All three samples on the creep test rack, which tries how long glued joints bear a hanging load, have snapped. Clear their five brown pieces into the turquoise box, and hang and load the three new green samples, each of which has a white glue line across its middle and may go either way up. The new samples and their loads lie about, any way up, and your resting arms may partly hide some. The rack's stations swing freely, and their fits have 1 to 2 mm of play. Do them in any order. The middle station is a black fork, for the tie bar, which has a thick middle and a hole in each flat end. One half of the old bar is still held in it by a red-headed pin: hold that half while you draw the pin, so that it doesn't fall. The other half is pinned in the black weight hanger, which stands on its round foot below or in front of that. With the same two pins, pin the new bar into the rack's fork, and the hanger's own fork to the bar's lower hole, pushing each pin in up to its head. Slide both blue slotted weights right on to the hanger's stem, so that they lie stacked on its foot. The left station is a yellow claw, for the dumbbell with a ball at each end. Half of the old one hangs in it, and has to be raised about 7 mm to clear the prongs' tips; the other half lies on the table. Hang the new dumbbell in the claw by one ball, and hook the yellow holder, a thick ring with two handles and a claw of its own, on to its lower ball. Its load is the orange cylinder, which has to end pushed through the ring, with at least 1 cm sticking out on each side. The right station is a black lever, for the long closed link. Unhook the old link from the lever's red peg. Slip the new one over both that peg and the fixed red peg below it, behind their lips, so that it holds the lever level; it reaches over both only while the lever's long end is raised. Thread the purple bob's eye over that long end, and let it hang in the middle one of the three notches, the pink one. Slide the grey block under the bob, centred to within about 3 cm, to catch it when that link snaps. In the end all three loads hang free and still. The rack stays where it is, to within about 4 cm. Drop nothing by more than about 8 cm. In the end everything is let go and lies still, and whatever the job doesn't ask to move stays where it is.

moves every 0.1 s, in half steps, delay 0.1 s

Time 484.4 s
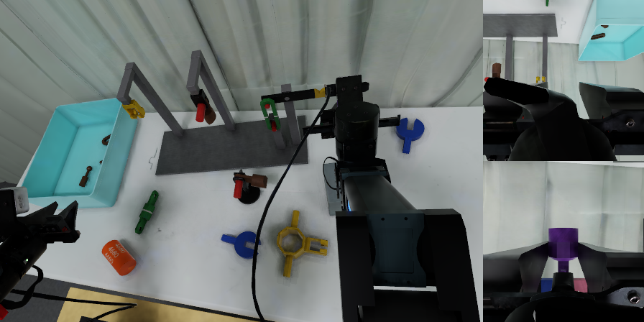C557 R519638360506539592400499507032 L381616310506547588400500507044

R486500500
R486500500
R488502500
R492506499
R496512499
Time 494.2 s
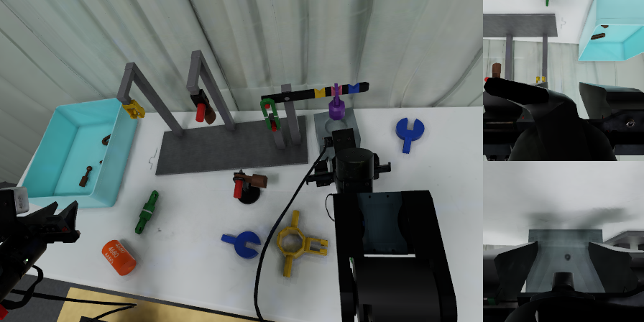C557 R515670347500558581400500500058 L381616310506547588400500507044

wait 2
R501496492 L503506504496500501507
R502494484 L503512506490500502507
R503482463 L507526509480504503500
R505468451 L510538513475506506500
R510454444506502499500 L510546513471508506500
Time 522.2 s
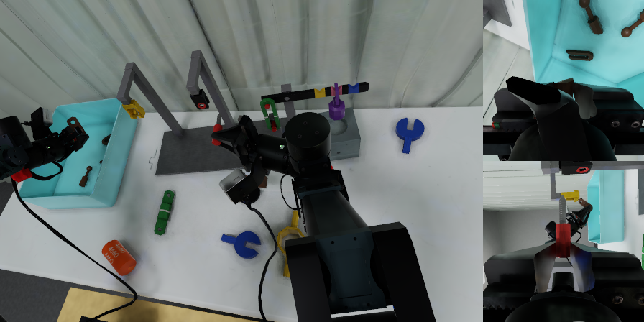C557 R457612334410502544500600497015 L350645374512569571406532485026

L456520517483490496490
L451528526483490496490
L453526521486490498490
L467548507488492498490
L481564505491496497490
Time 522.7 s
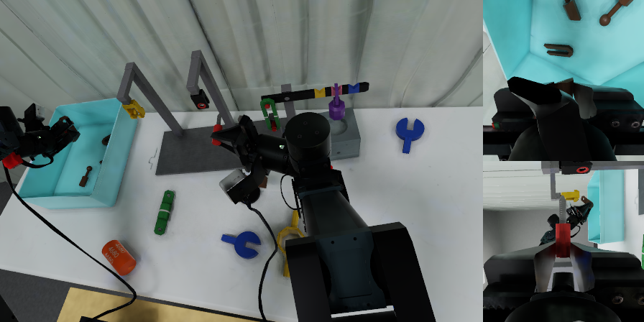C557 R457612334410502544500600497015 L339649379509576565409532475026

L486554504494498499490
L488546502
L491536505
L493540505
L494540499
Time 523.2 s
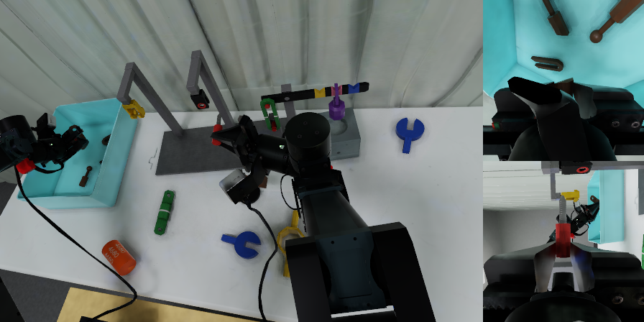C557 R457612334410502544500600497015 L337661380510578562409533473026

L494530501
L494524501
L496522501
L496520501
L496518501
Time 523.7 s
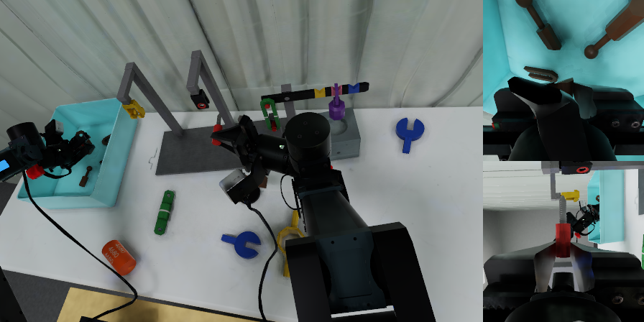C557 R457612334410502544500600497015 L337668380510578562409533473026

L496514499
L496514499
L496514499
L496512499
L496508499
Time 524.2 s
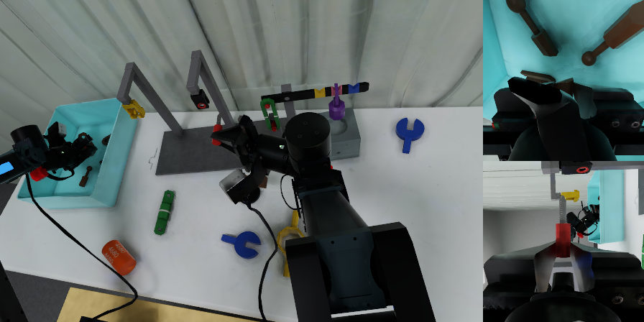C557 R457612334410502544500600497015 L337670380510577562409533473026

L496504499
L496504499
L496504499
L496504499
hold
hold
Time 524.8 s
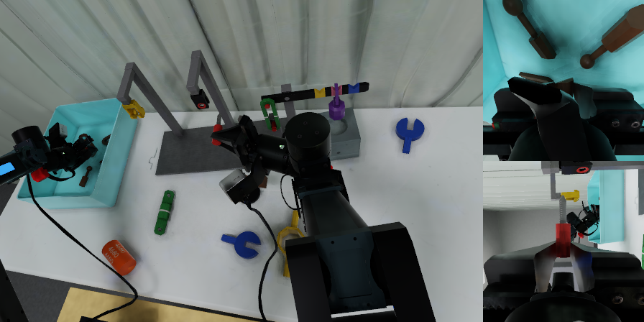C557 R457612334410502544500600497015 L337671380509578562409532473026

hold
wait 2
L500500500500500500517
L500498502502500500517
L500498500500500500514
hold
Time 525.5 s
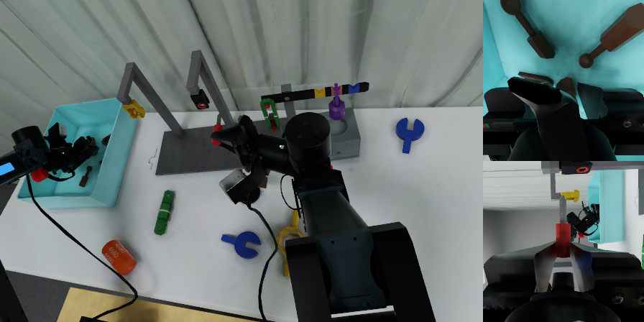C557 R457612334410502544500600497015 L337671380509577563409532473040

hold
hold
hold
L500486500
L500474500
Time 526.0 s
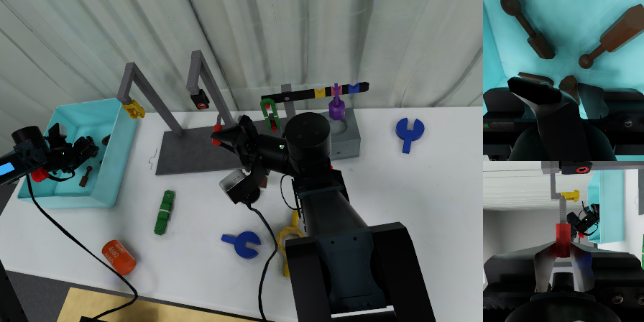C557 R457612334410502544500600497015 L337671380509578562409532473041

L500438500
L499406504
L506388499
L515390490498502502500
L537412466491508505510
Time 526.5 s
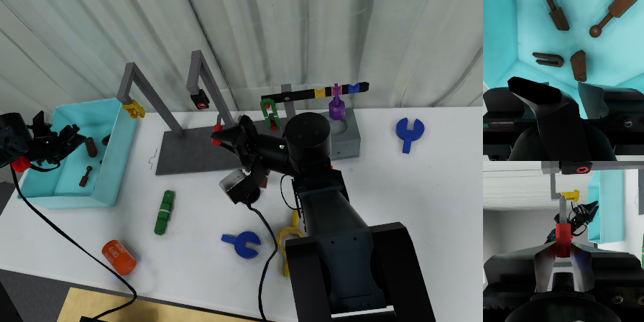C557 R457612334410502544500600497015 L337655380509578562409532473041

L557428451485512506510
L569458445481516507506
L566482443481514507500
L562496442481514509500
L560500444481514509500
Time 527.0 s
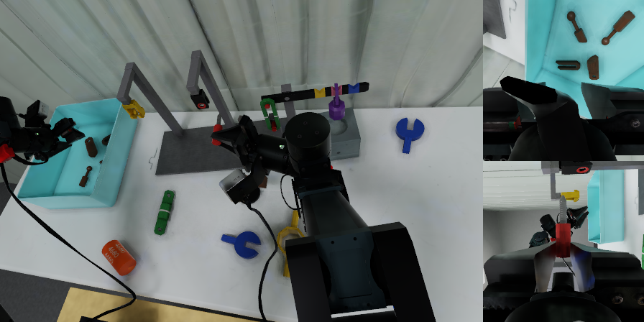C557 R457612334410502544500600497015 L349643369510585552406525478050

L561500446483514509500
L561506446483514509500
L539502466489510506500
L539504466491510505500
L544508457487510506500
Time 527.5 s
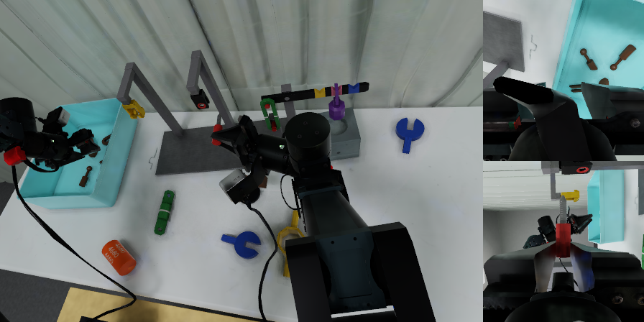C557 R457612334410502544500600497015 L362644358510591540403517485050

L559508449485514506500
L543504465489510506500
L541504463489510506500
L546506455487510508500
L560510444483514507500
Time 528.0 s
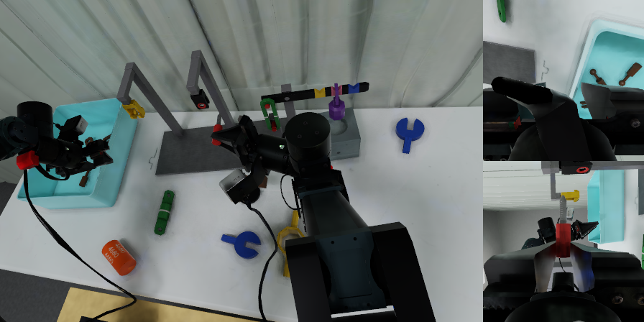C557 R457612334410502544500600497015 L372646349508595529401511492050

L541504463488510504500
L537506462489508506500
L544510455489508508500
L561514446485512506500
L541508463488508504500
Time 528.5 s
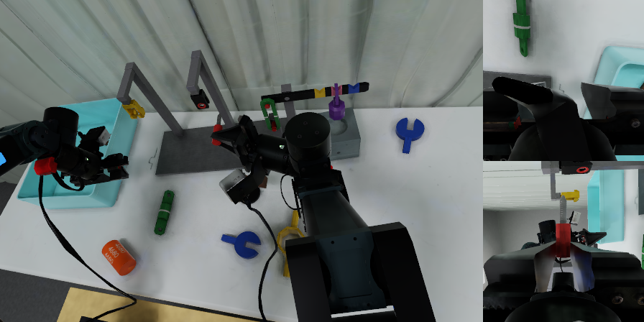C557 R457612334410502544500600497015 L383649339506598518400506501050

L533512465488506504500
L538520458487506506500
L551526452485510506500
L537518466491506505500
L526520472493504505500
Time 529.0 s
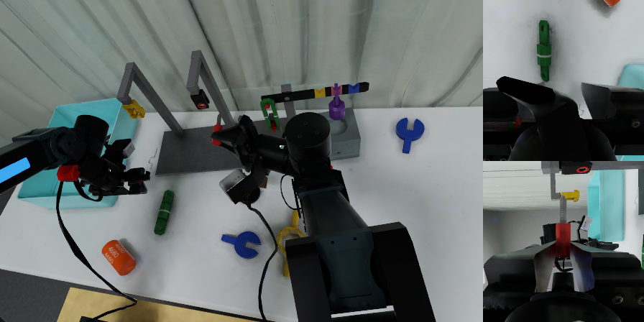C557 R457612334410502544500600497015 L394654330504600508401503510050

L520522475493502505500
L524522474492504503500
L521518479492502503500
L516514483494502503500
L514512484
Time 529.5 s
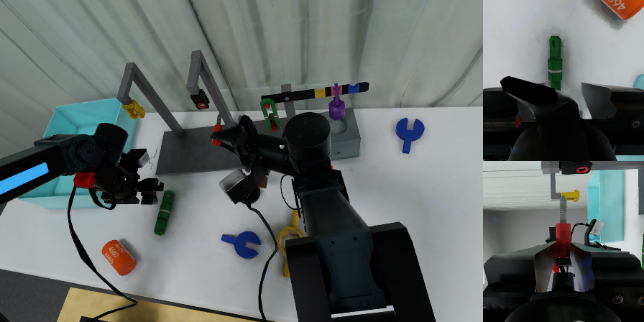C557 R457612334410502544500600497015 L399659325501600503401501514050

L510508486496500503500
L510508488496500503500
L510508488
L510508486496502503500
L508508489
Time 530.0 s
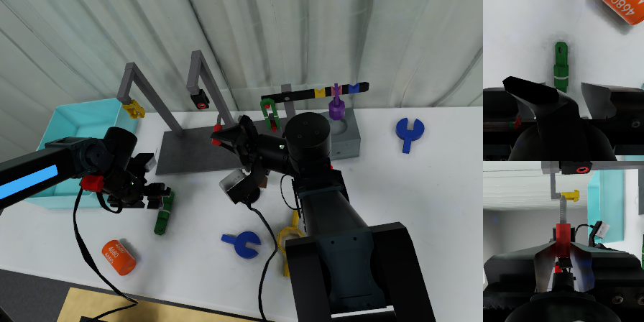C557 R457612334410502544500600497015 L402661323500600501401500515050

L505504493
L501502496
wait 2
L499500496
L499500496
L501500496
hold
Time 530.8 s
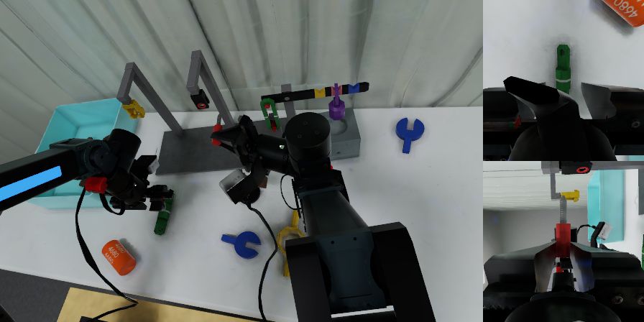C557 R457612334410502544500600497015 L402661322500600500401500515050

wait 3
L498504500
L498510500
L498526500500500498500
L498536502
L498528502
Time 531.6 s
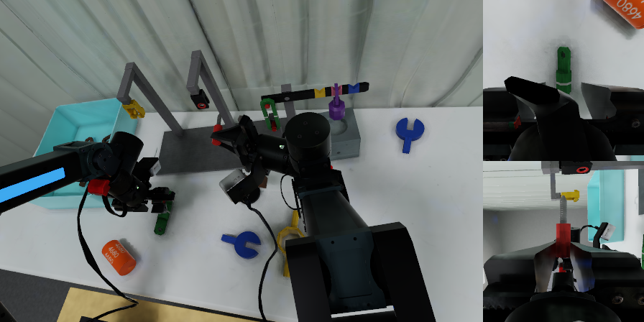C557 R457612334410502544500600497015 L402665321499600499401500515050

L499522504
L499522504
L498524502500498498500
L500520502
L500518502
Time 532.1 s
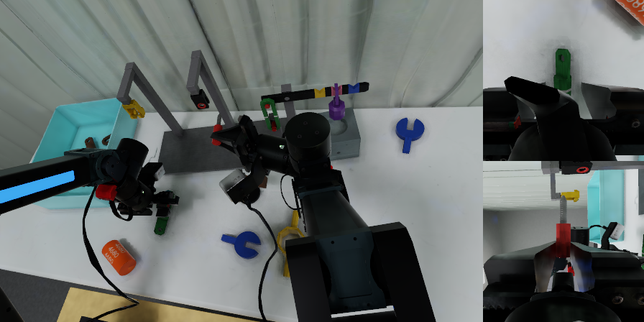C557 R457612334410502544500600497015 L402670322499600500401500515050

L500518502
L500516502
L500512502
L500510500
L500508500
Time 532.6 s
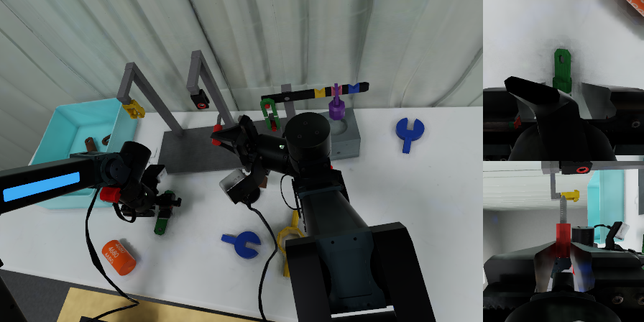C557 R457612334410502544500600497015 L402673322500600500401500515050

L502504500
L502502500498500498460
L500502500498500498460
L500502502500500498462
L500500500500498498474
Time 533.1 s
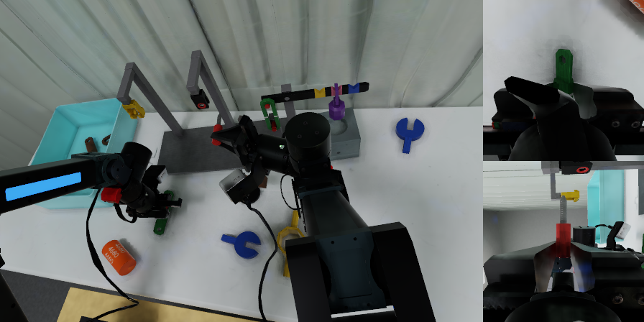C557 R457612334410502544500600497015 L402673322500600500401500515026

L500500500500500498475
L500502500500500498475
hold
hold
hold
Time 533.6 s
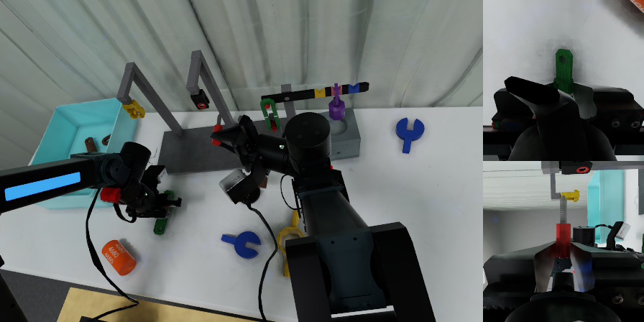C557 R457612334410502544500600497015 L402673322501600499401501514026

hold
L500492500
L500482500
L505466503504502497490
L508450511509504495490
L516450524519506489490
L521458529524510486490
L528468536532512485490
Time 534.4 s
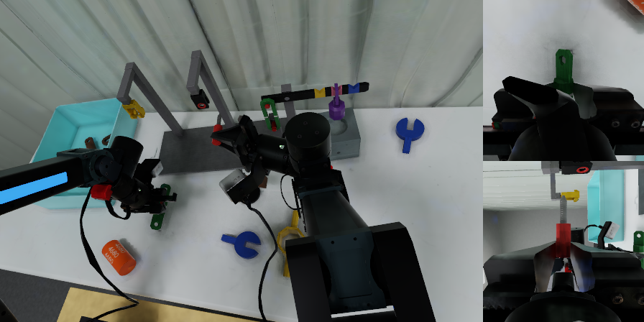C557 R457612334410502544500600497015 L404666324506600507402505517026

L533472544538514482490
L536472549539516480490
L538470551541516480490
L538468551541516480490
L538468551541516480490
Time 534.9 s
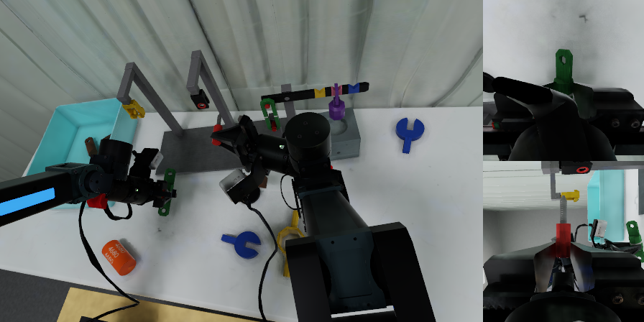C557 R457612334410502544500600497015 L409662331520593529405512528026

L538466551541516480490
L536466551541516480490
L536462553543514479490
L536462551543514479490
L536464549543516479490
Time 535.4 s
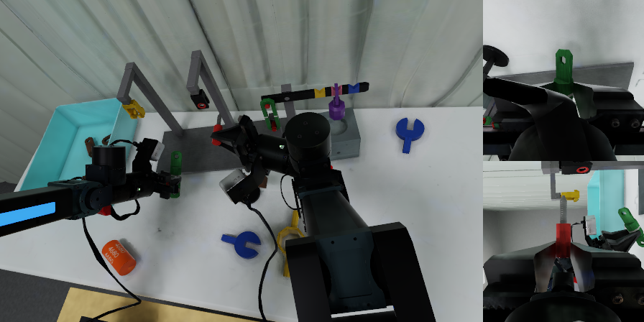C557 R457612334410502544500600497015 L417658341537577551410516542026

L535466547541516480490
L535464547541516480490
L537462547541516480490
L535460547543516479490
L535460545543516479490
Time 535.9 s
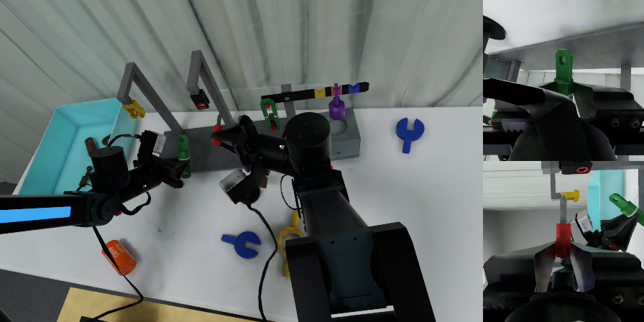C557 R457612334410502544500600497015 L424653350554554565418515556026

L535458543543514479490
L535456543543514479490
L535456543541514478490
L535458541541516478490
L534460535539514480490
